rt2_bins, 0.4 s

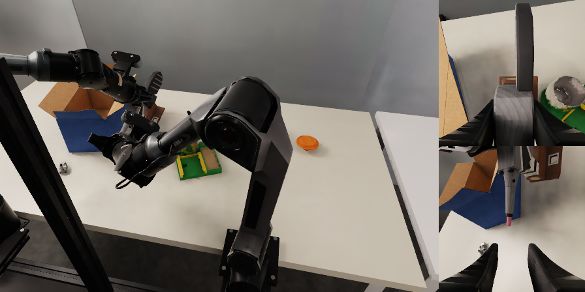R 189 46 151, 68 55 -48, 21 -78 -60, 32. L 353 62 189, 67 -11 -73, -18 -98 -2, 34. Camera -316 -294 630, 75 15 -64, 20 -98 1

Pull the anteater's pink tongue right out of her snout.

0 134 132 124 128 128 128 177 128 128 128 128 128 128 255
